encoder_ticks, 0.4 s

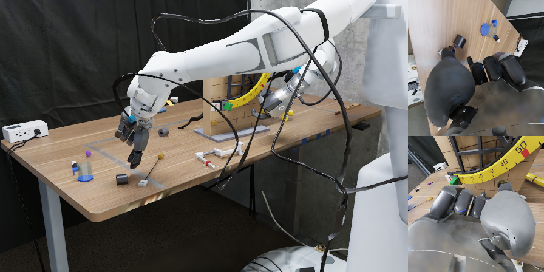R joints 30 -25 -128 -134 -92 30 70, 420 -4 127, 100 0 8, -5 -75 66, 42, tips -84 -138 224, -80 -188 225, -38 -138 130, -17 -140 127, 0 -149 119. L joints 100 69 -33 -85 76 -40 19, 391 565 65, 21 45 -87, 91 -42 0, 41, tips -58 145 220, -59 197 221, -22 149 125, -2 151 121, 15 158 110. Camera -520 1135 496, 69 -64 -32, -68 -73 0
2392,1763,587,528,1004,2390,2840,42,-84,-138,224,-80,-188,225,-38,-138,130,-17,-140,127,0,-149,119,3183,2832,1677,1077,2914,1596,2264,41,-58,145,220,-59,197,221,-22,149,125,-2,151,121,15,158,110

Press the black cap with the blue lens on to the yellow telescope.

2378,1561,526,457,841,2222,2754,44,-83,-138,224,-80,-188,225,-38,-138,130,-17,-140,127,0,-149,119,3183,2832,1677,1077,2914,1596,2264,44,-58,145,220,-58,196,221,-22,149,125,-2,151,121,15,158,110
